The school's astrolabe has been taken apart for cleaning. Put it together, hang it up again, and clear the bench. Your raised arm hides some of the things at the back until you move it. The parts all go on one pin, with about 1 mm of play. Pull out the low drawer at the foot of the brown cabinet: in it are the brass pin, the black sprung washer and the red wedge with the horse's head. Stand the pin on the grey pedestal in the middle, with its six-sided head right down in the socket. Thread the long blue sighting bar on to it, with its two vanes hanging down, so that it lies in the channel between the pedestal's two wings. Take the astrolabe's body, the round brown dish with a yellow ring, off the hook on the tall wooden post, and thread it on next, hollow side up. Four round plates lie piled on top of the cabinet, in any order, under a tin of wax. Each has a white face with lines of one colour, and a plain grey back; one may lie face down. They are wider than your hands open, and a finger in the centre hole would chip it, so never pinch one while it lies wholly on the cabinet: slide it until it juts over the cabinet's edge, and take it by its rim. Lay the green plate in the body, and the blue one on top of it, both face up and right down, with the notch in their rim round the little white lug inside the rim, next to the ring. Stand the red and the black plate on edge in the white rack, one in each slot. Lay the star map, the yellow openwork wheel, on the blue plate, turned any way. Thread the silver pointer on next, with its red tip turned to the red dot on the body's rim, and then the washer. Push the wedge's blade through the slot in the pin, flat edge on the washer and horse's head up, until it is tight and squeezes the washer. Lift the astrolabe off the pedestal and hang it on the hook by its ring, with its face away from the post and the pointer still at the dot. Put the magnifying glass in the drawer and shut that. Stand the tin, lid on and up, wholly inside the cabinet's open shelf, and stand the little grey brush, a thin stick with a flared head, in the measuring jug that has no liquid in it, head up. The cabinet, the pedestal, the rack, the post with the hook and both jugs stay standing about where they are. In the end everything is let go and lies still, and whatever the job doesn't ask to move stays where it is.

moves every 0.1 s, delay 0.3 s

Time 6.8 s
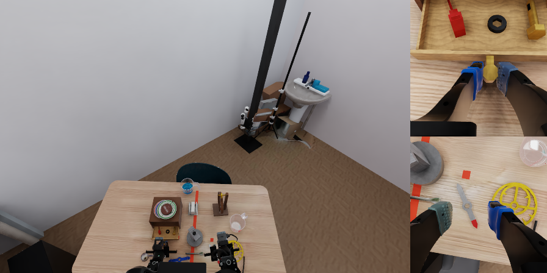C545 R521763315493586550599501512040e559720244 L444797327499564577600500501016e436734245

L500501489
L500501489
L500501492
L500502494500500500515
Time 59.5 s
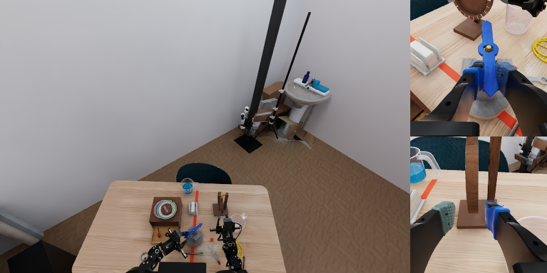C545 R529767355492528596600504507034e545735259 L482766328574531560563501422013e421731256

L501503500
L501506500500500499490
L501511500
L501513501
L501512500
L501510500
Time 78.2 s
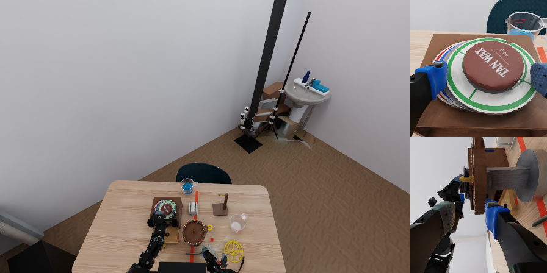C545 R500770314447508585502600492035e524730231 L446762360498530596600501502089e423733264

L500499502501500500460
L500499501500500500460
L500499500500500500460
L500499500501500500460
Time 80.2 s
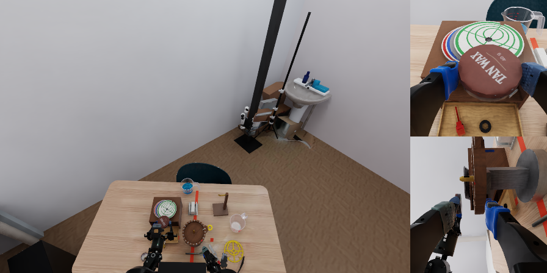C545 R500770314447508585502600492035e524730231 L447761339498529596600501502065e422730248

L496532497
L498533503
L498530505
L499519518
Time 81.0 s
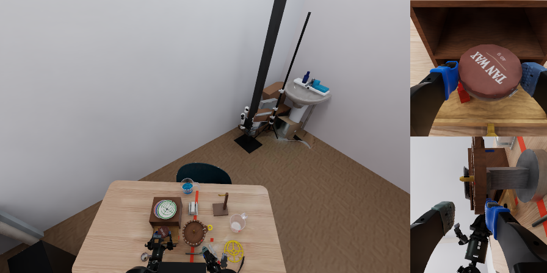C545 R500770314447508585502600492035e524730231 L443783338498531595600502501065e428733251

L502497523
L502500519
L502499517
L503498514
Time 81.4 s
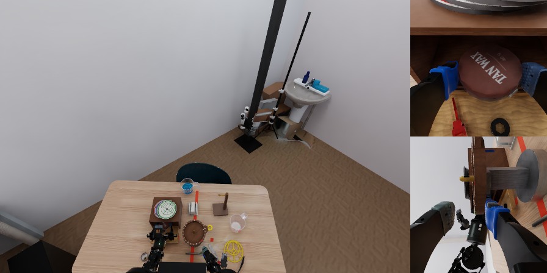C545 R500770314447508585502600492035e524730231 L443783351498530595600502502065e430736261

L503499512
L502500510
L502502507
L502505505
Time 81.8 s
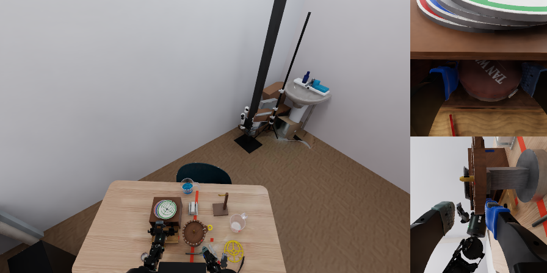C545 R500770314447508585502600492035e524730231 L443784356497530595600502502065e432737266

L502506504
L502504503
L503500502
L502500501
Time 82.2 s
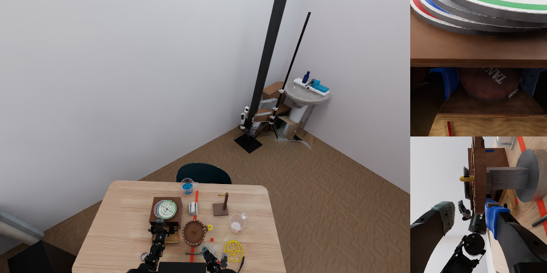C545 R500770314447508585502600492035e524730231 L443785357497530595600502502065e433737268

L502500501500500499523
L502500501500500499523
L502500501500500500519
hold
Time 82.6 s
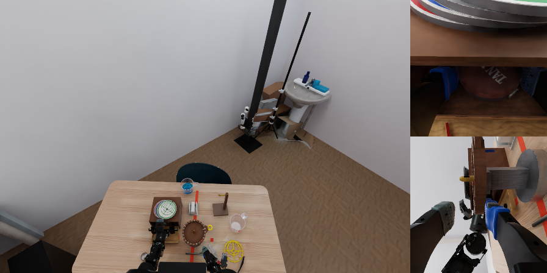C545 R500770314447508585502600492035e524730231 L443786358497529596600502502066e433737269

hold
hold
hold
hold
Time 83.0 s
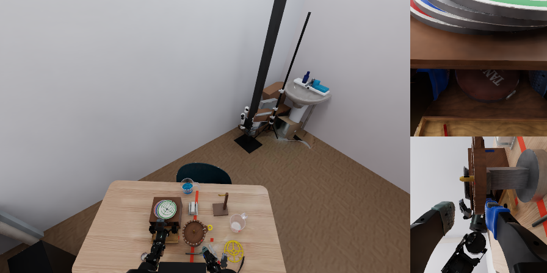C545 R500770314447508585502600492035e524730231 L443785358498529596600501502087e433737268

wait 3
L500497486
L500493472
L499494461499501501460
L495499455498500503460
L495499464498500503463
L497494474498502509482
L496486483500503516493
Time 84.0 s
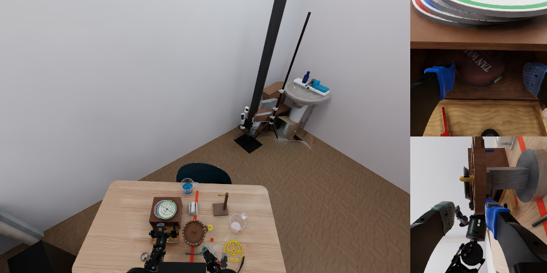C545 R500770314447508585502600492035e524730231 L445781348498528596600501502054e430736259

L498484489501504518500
L499488492499504519500
L499489495499504519500
L499489497501505518500
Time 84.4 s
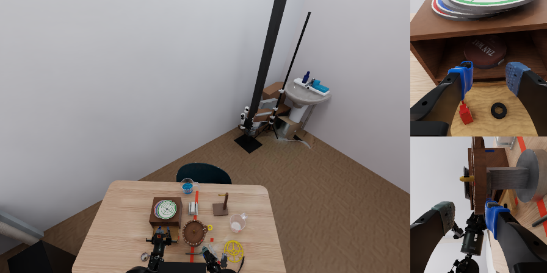C545 R500770314447508585502600492035e524730231 L444777341495527596598519499036e426733252

L498491498501505518500e499498494
L498493499500504519500e502499493
L496494499500502518500
L500494499500503518500
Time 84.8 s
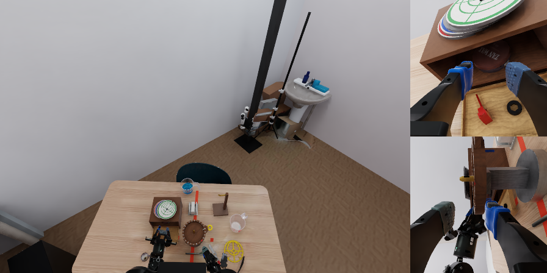C545 R500770314447508585502600492035e524730231 L444773340495525597589545493037e423731251

L500495500500504519500
L498494502501504519500e506502496
L498493504502504518500e509503494
L497495502502502517500
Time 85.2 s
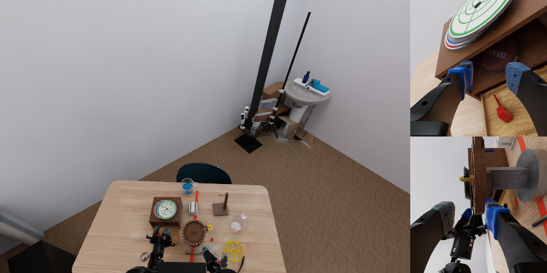C545 R500770314447508585502600492035e524730231 L443773340492525596577563490037e423731250

L501500500501504517500
L500499501502504518500
L499499502502504518500e505502499
L499497504503505518500e506503499
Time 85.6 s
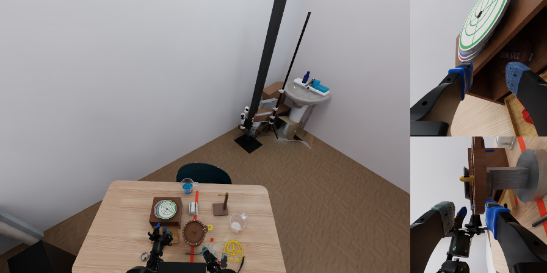C545 R500770314447508585502600492035e524730231 L443770341492520598554583488037e424732250

L498498504503504518500
L499500503502504518500
L499498505503504518500
L500498505503505518500
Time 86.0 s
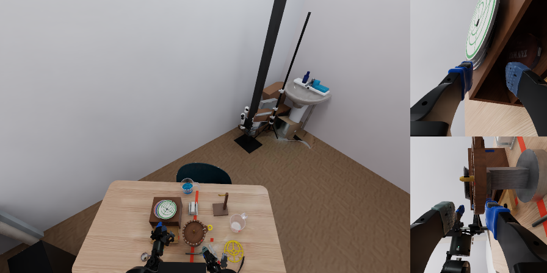C545 R500770314447508585502600492035e524730231 L442769342494514599530595488037e425732251

L499499504503504515500
L498499504502504513500e502501501
L498499502501502507500e502501500
L496499501
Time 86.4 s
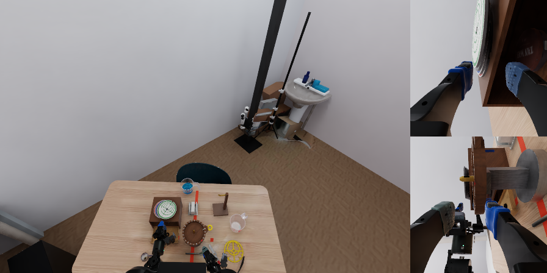C545 R500770314447508585502600492035e524730231 L443769344497509600507599491037e425733252

hold
hold
L500502509
L500502519
